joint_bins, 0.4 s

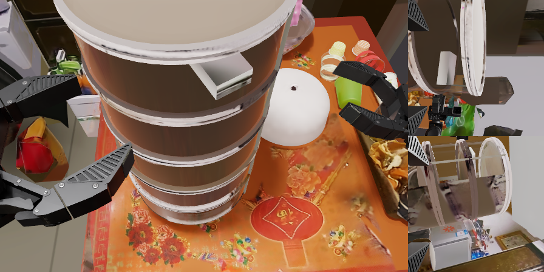R joints -14 -43 -4 -93 -64 18 68, 512 -218 351, 29 92 27, 95 -25 -17, 108. L joints 16 77 46 -145 103 29 -5, 375 100 490, 57 -82 -10, -82 -57 1, 107. Camera 157 25 762, 54 -4 -84, -8 -100 0

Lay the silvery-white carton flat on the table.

128 128 128 128 128 128 128 255 132 164 108 141 124 90 121 252
